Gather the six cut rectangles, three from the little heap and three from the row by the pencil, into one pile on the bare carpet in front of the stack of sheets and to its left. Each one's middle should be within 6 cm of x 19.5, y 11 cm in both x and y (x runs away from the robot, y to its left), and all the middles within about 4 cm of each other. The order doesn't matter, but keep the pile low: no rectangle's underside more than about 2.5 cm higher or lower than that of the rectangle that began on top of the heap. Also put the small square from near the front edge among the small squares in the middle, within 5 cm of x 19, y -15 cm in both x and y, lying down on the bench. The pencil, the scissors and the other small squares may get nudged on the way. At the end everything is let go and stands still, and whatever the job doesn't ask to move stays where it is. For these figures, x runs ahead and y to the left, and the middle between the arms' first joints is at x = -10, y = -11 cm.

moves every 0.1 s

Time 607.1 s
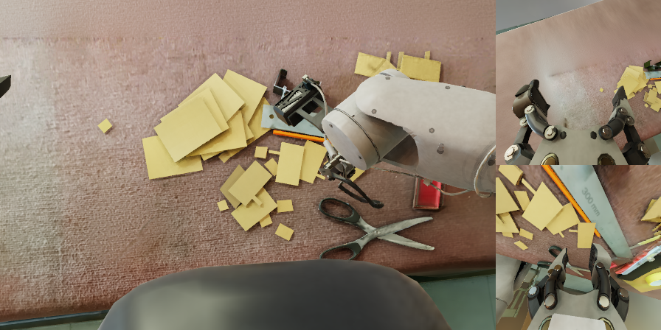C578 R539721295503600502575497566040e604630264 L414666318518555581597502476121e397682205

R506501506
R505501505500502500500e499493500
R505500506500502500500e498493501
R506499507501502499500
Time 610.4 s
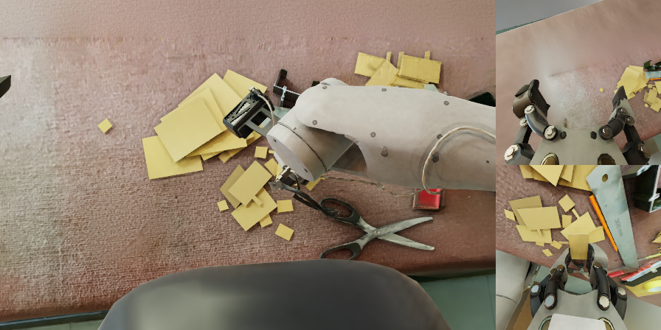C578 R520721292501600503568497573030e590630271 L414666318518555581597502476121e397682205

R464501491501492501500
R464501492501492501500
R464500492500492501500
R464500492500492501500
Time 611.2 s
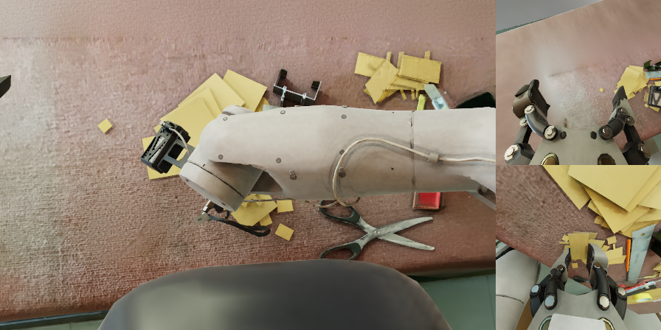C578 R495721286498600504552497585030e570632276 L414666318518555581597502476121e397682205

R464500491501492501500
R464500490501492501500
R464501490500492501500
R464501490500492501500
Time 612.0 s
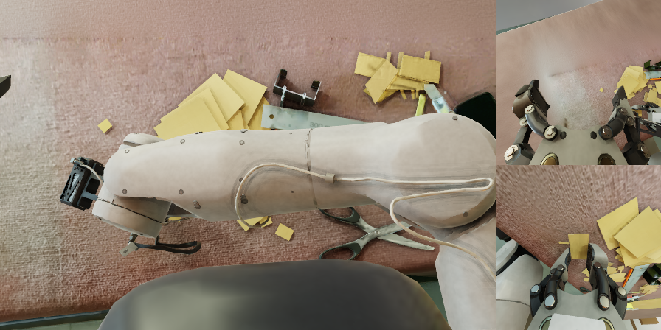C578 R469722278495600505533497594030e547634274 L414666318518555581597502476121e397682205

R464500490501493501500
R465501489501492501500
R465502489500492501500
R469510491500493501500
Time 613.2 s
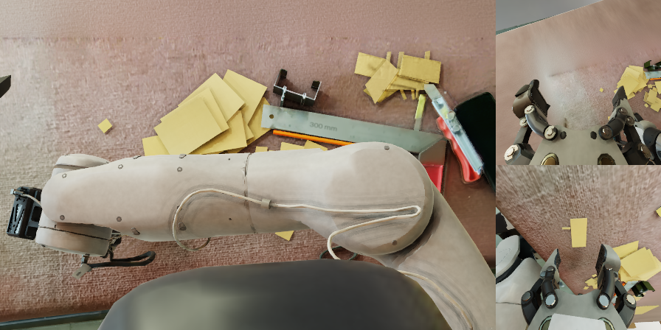C578 R451720273492600505516496599070e532638268 L414666318518555581597502476121e397682205

R503487505e507498503
hold
hold
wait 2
R504500503e504500502
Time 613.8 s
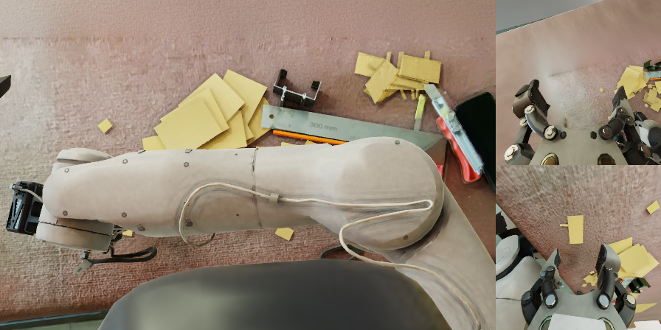C578 R452718274491599505516496599070e535637270 L414666318518555581597502476121e397682205

R519502513500500499500e515499506
R539504526500500497500e530497512
R558505538500501496500e545495515
R573504541500501496500e558493514
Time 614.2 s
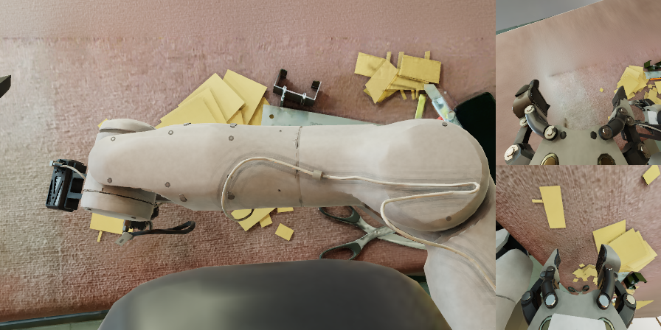C578 R464719282494600504515497599070e544637273 L414666318518555581597502476121e397682205

R584503539500501496500e567492511
R588502532499501496500e571491504
R586500523498502497500e569491498
R579498515498502498500e564491492
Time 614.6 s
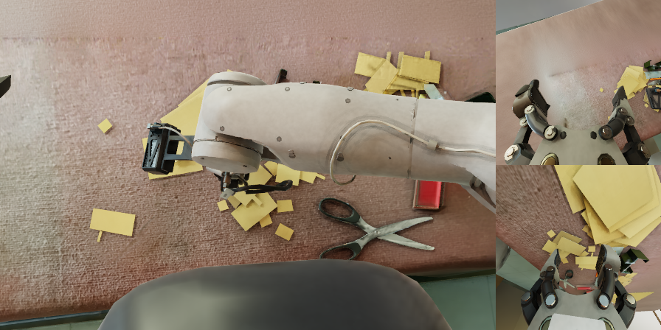C578 R500720295499600502516498599070e572633275 L414666318518555581597502476121e397682205

R567497508498501499500e555493489
R550498503498501499500e542495489
R531498500e525497492
R514499500e511498496
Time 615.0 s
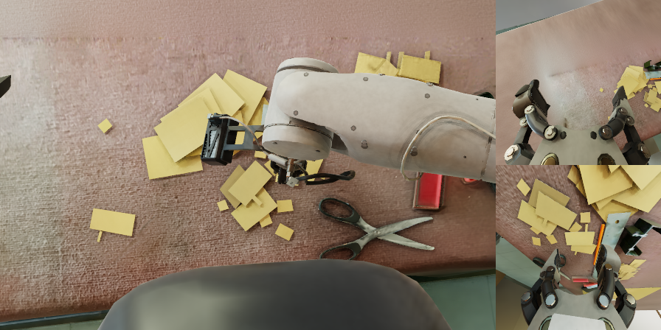C578 R517719296500600500517500599070e587632272 L414666318518555581597502476121e397682205

R504500500
hold
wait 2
R501510501
R500520501
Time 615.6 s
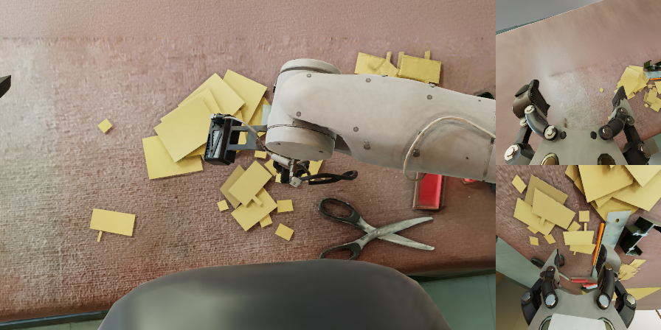C578 R518721297500600501517499599070e587632272 L414666318518555581597502476121e397682205

R501526499
R500527498
R500519499e493502502
R500512499e494498502
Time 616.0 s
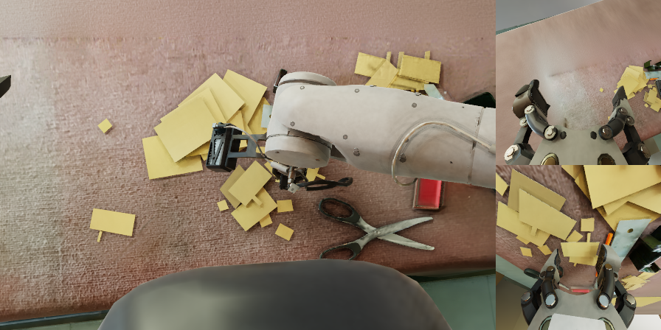C578 R518730296500600500516500599070e585636273 L414666318518555581597502476121e397682205

R500504502500500500488
R500502501500500500488
R500501501500500500491
hold
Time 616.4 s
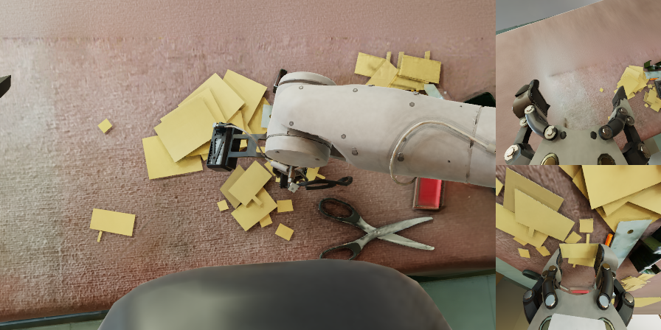C578 R518730296500600500516500599062e585635273 L414666318518555581597502476121e397682205

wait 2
R496482499500500500506
R492464498
R492470500
R497488502
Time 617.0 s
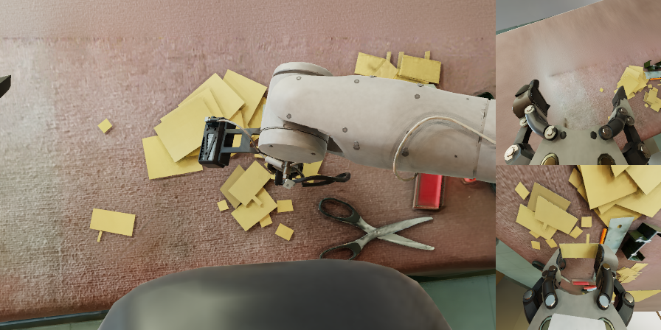C578 R516722296500600500516500599062e585631273 L414666318518555581597502476121e397682205

hold
hold
R488500495501495500508
R475500491501489501500
R465500487501485501500
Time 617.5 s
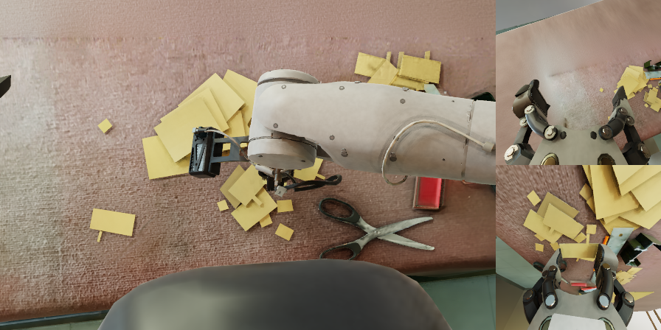C578 R510722294500600501507499600062e581631274 L414666318518555581597502476121e397682205

R463500488501486501500
R462500488501486501500e468494506
R462500488501486501500e467494505
R464500489502485501500
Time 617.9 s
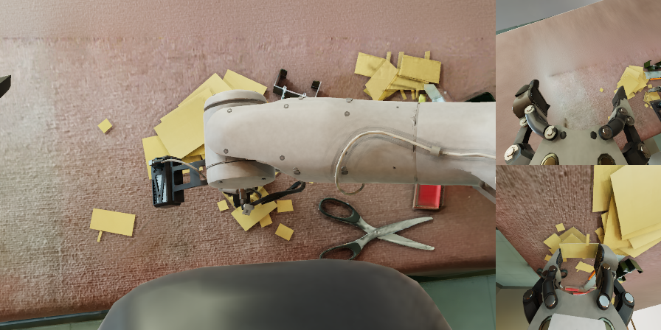C578 R496722289498600502487498599062e569630276 L414666318518555581597502476121e397682205

R464500490502486501500
R463501488502486501500
R462500488502486501500
R462500487501486501500
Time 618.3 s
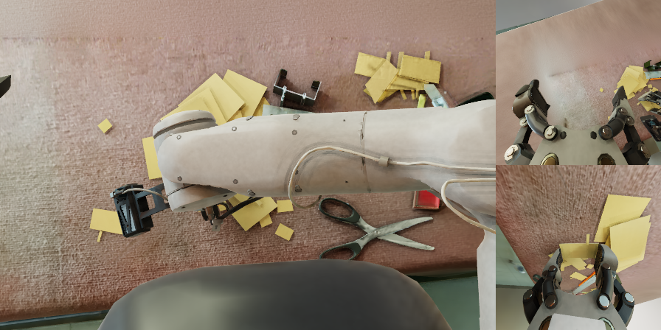C578 R483722285497600504468495595062e557631276 L414666318518555581597502476121e397682205

R462500488501486501500
R462500487501486501500
R462500487501486501500
R462500487501486502500
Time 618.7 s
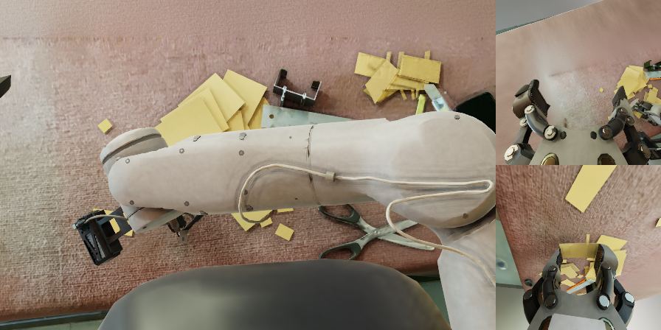C578 R469723280495600505450493586062e545632274 L414666318518555581597502476121e397682205

R462500487501486502500
R463501487501486501500
R463501487502487501500
R465507487502487501500e473518487
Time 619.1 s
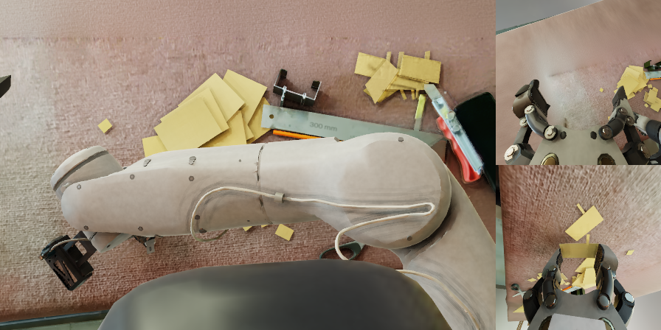C578 R455723276492599506434490575062e534634270 L414666318518555581597502476121e397682205

R468514488501486501500e475523486
R480511490499492501500
R491508494
R498509499
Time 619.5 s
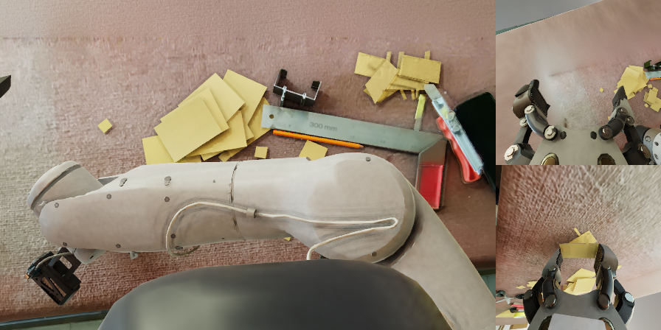C578 R449727273491599506427489568062e529640266 L414666318518555581597502476121e397682205

R500508499500500500514
R500504499500500500510e502512499
R506480501500500500506e512500506
R512458501
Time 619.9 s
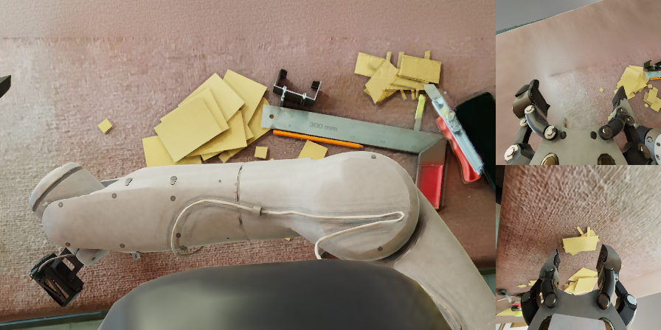C578 R450727273492599506427490568072e530642267 L414666318518555581597502476121e397682205

R508467505
R503487505
hold
hold
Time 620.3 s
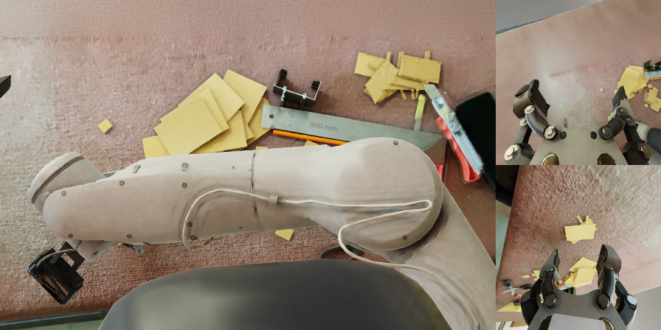C578 R452719274491599506427490568072e533638269 L414666318518555581597502476121e397682205

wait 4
R502500504e502499501
R508501513502499501500e508496504
R517503525504496501500e517492508
R530505535506494500500e526487510
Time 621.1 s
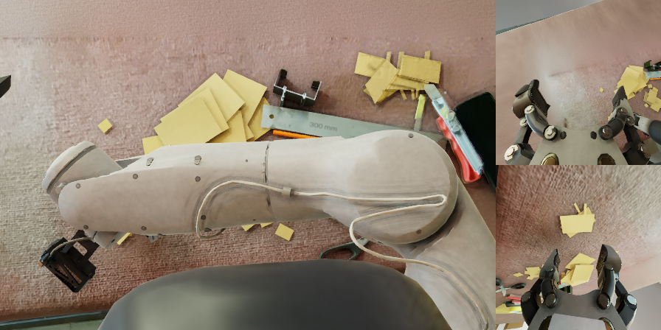C578 R454719278489599508425487565072e536636271 L414666318518555581597502476121e397682205

R541505542506494500500e534483512
R553504543506493499500e541479511
R564503541505492497500e546477509
R572502534502491496500e549475505
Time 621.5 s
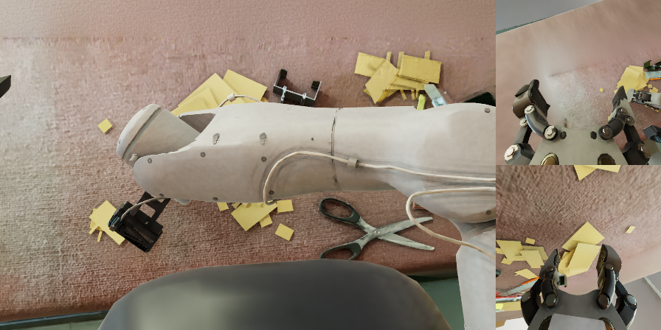C578 R476721296488598514417482553072e554627275 L414666318518555581597502476121e397682205

R578501526499492495500e551474501
R581500517497493494500e550474497
R580498508496495493500e548476493
R575497499494496494500e545479490
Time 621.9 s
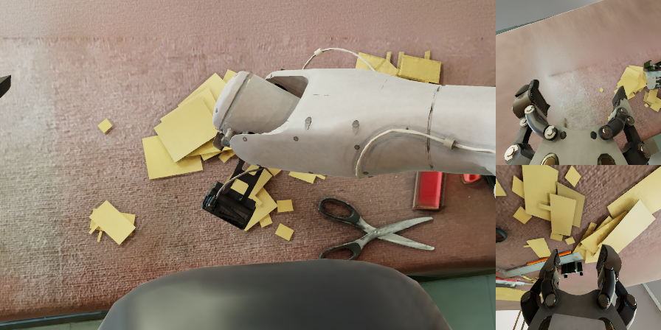C578 R506720302495599509411491544072e572618274 L414666318518555581597502476121e397682205

R566497492493497495500e540482489
R555497490494499496500e533486489
R541497490495500497500e524490490
R525498493496500498500e515494494
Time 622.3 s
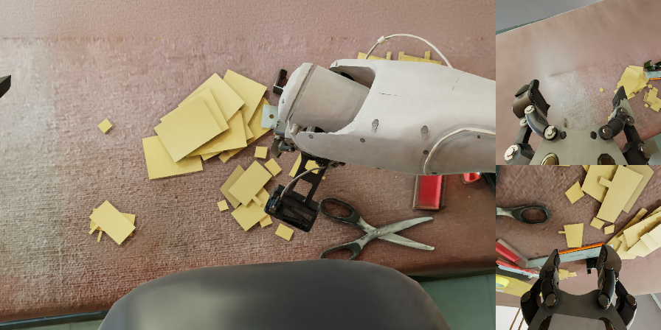C578 R525719298499600501409499542072e584613271 L414666318518555581597502476121e397682205

R511499497e506498497
R503500499
hold
hold
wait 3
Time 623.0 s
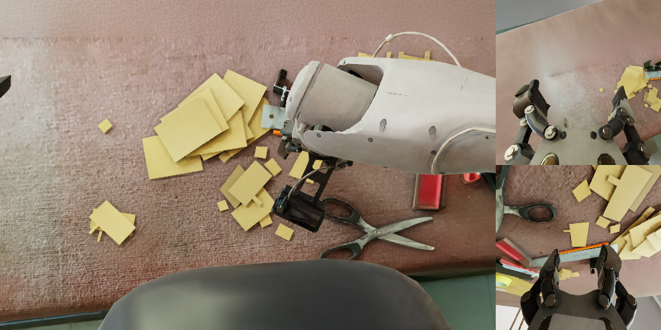C578 R527719298500600500409500542072e585613270 L414666318518555581597502476121e397682205

R500510499500500500472
R501520499500501500472
R501526499500501500482e484502506
R500526499e479498506
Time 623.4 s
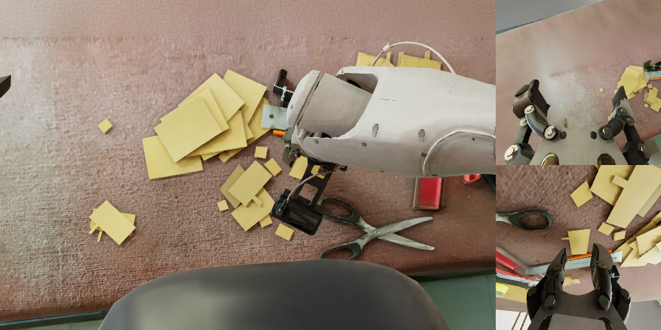C578 R527725297499600500410499543045e583614271 L414666318518555581597502476121e397682205

R502518500
R501511501
R499505501500500500484e489495501
R499502501500500500484e490494501
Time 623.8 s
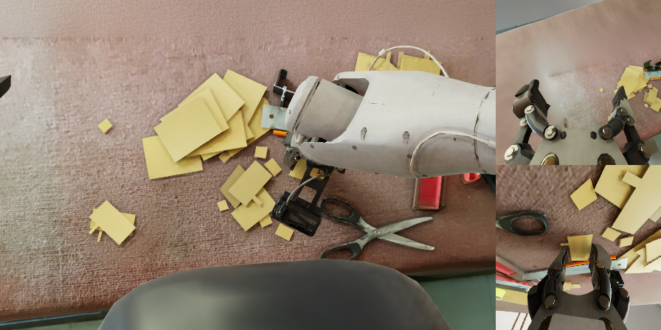C578 R527730297500600500410500543038e579613272 L414666318518555581597502476121e397682205

R500501501501500499489
hold
hold
hold
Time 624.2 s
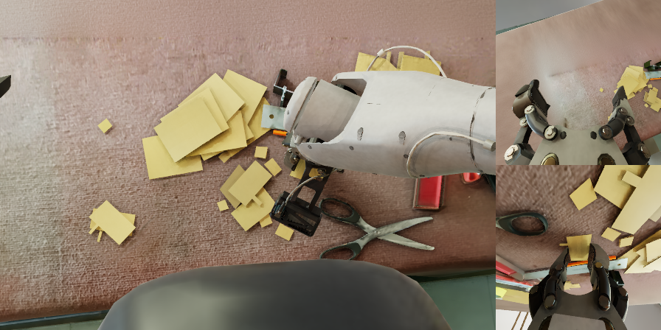C578 R527730298500600500410500543035e577612272 L414666318518555581597502476121e397682205

R496483499500500500506
R492465498
R492471501e493474493
R496488503e493485496
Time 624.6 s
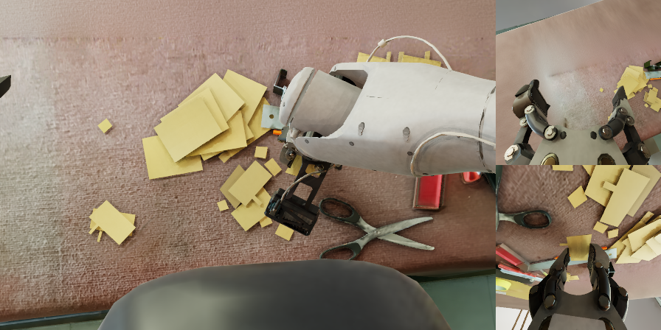C578 R525722297500600500410500544035e577606270 L414666318518555581597502476121e397682205

hold
hold
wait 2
R486500496500501501508
R474500492500503501500
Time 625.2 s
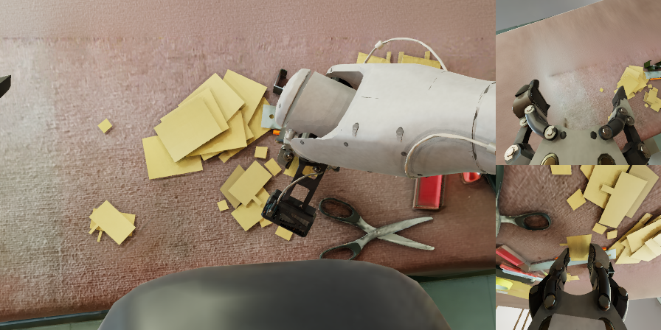C578 R523721296500600500411500545035e574605270 L414666318518555581597502476121e397682205

R465500490501503502500e468493501
R463500491501503502500e464492500
R466500492502502500500
R464500492502503500500
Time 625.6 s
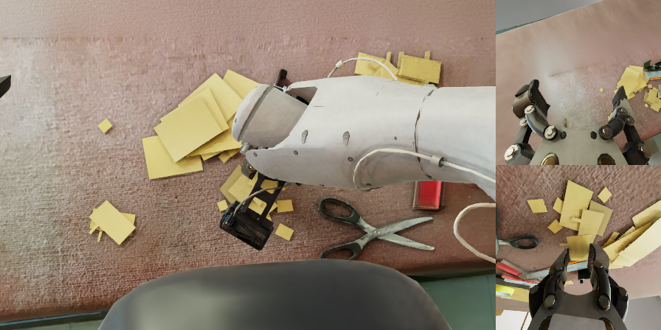C578 R509722291498600501413498550035e562603271 L414666318518555581597502476121e397682205

R462500490501503501500
R462500491501503502500
R463500491501503502500e470501497
R463500490501503501500e470503496
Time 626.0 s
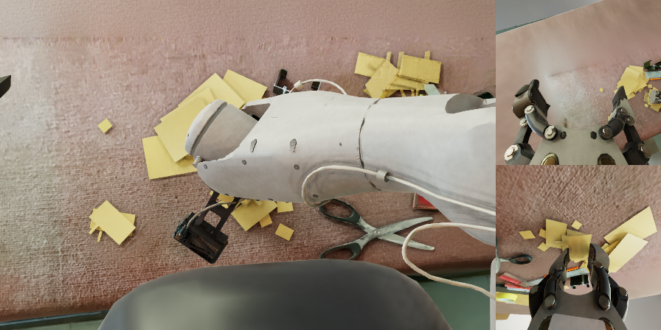C578 R495722287496600501417496555035e551605270 L414666318518555581597502476121e397682205

R463500491501503501500
R461500490501503502500
R462501489501503501500
R462501489501503501500
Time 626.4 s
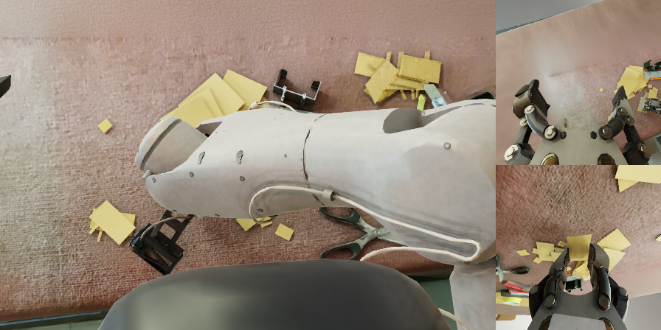C578 R480722283495600503420494559035e541607268 L414666318518555581597502476121e397682205

R462500490501503502500e485520502
R462500490501503502500e488524503
R461501486499504503500
R461501487500503502500
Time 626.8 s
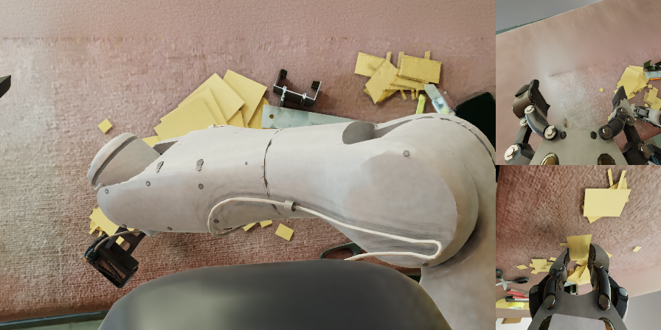C578 R468722279493600504423492563035e535614268 L414666318518555581597502476121e397682205

R462501488501503502500
R462501488501503502500e483529497
R464507489500503501500e486537498
R465513486498504502500
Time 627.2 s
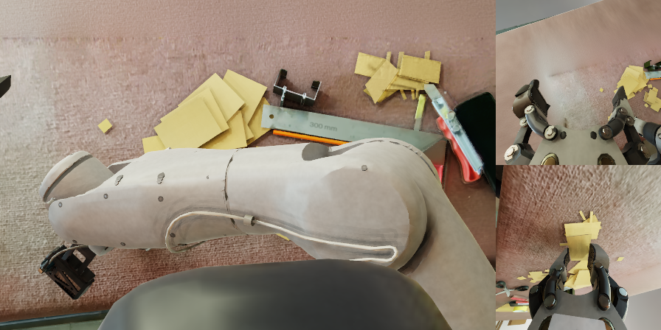C578 R454723276492600506426490566035e527623266 L414666318518555581597502476121e397682205

R479510491499503502500
R490509492498501502500
R497509499e503521502
R499507500500501500514e505522502
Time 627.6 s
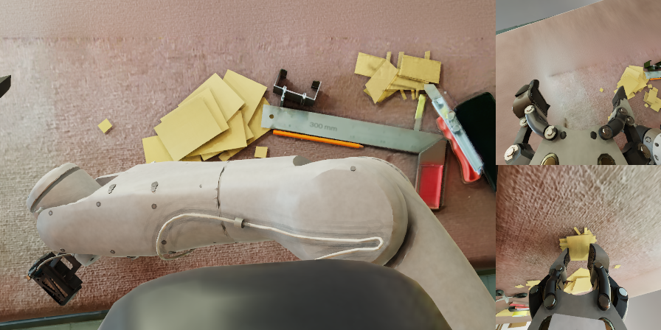C578 R449727274491599507426489567035e526633265 L414666318518555581597502476121e397682205

R499505497498502500510
R506481501499501500506
R513459505
R509467507e519487510
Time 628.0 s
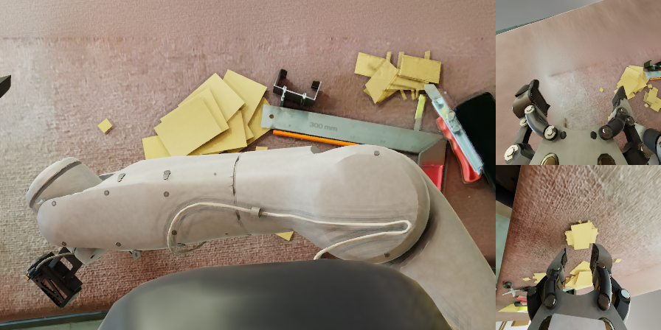C578 R452719273492599506427490568045e530631268 L414666318518555581597502476121e397682205

R504487506e510500505
hold
hold
hold
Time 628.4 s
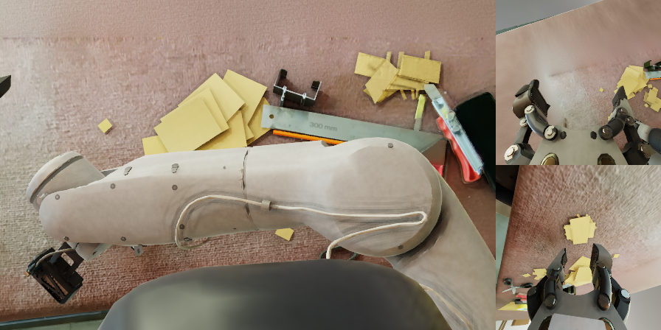C578 R452718274491599506427490568045e533631269 L414666318518555581597502476121e397682205

hold
R507500505e506500503
R526502515500499499500e521498509
R550504526499499497500e540495515
R572505533499500495500e556493517
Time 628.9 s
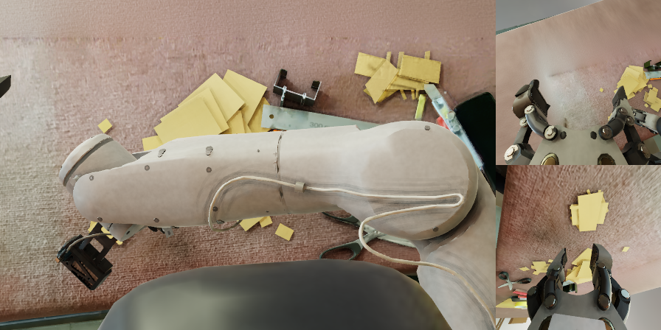C578 R465719280494600505426492566045e542630272 L414666318518555581597502476121e397682205

R584504532499500495500e567491514
R586502523497500496500e570491508
R580499513497500497500e566491502
R564498506497500498500e555493497
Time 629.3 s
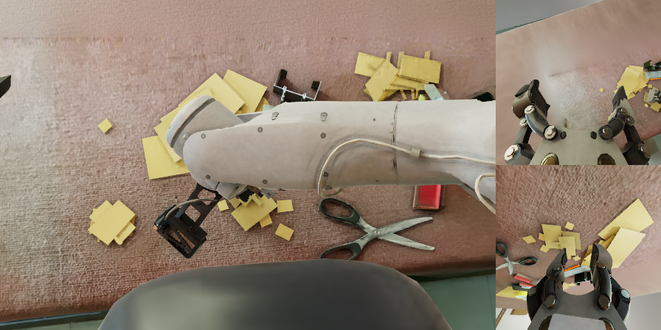C578 R493719288499600502424498565045e565627276 L414666318518555581597502476121e397682205

R541499501e534496496
R517499500e515499498
R505500500
hold
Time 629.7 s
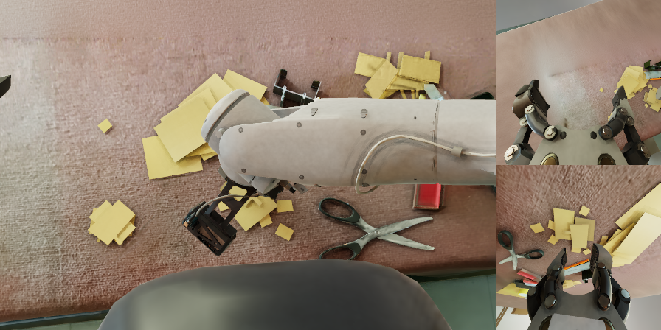C578 R503719288500600500424499566045e574627275 L414666318518555581597502476121e397682205

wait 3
R499508500
R499517500500501499500
R499523500
R499524500
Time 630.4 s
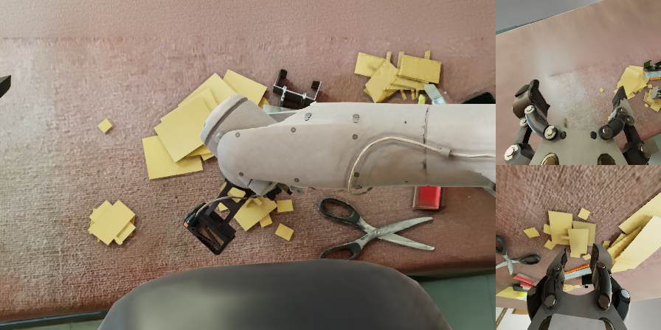C578 R503725289500600501425500566045e573630276 L414666318518555581597502476121e397682205

R500518499e491499501
R500511498e491492501
R501504502501500499485
R501501502500501500485
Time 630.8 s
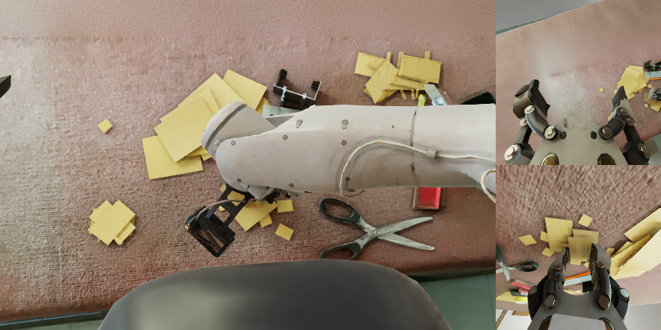C578 R503729288500600500425500566040e570630276 L414666318518555581597502476121e397682205

R500500501500500500490
hold
hold
hold
